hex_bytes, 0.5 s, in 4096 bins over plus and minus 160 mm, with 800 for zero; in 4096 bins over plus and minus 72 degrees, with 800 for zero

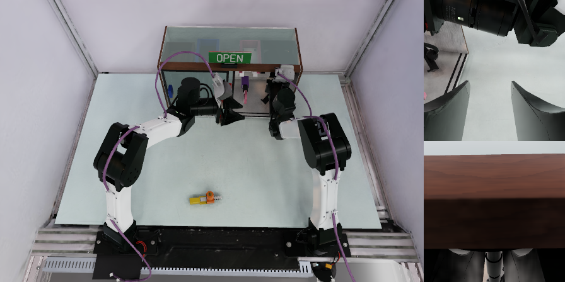R 219 759 748, 5 -23 97, 100 1 -5, 15. L 82 761 565, 99 10 12, 12 1 -99, 45. Camera 955, -2 86 51, 100 2 0

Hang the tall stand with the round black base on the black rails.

7D07FF8A3800800800FFF800800800800800800771
